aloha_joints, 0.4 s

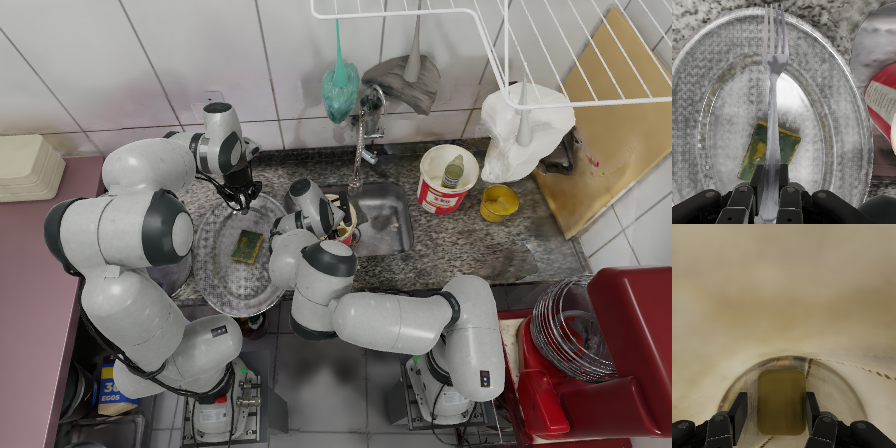R joints -96 -70 130 -107 53 137 92, 504 -51 40, 6 -32 -95, -100 -7 -4, 52. L joints 19 9 -27 -127 3 124 -14, 483 235 291, -19 1 -98, 5 -100 -2, 17. Camera -194 -17 1358, 48 -2 -87, -6 -100 -1
[0.334, 0.157, -0.474, -2.221, 0.059, 2.166, -0.240, 0.19, -1.679, -1.228, 2.277, -1.865, 0.925, 2.393, 1.611, 0.58]

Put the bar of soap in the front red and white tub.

[0.334, 0.157, -0.474, -2.221, 0.059, 2.166, -0.240, 0.00, -1.675, -1.223, 2.273, -1.869, 0.921, 2.379, 1.611, 0.59]
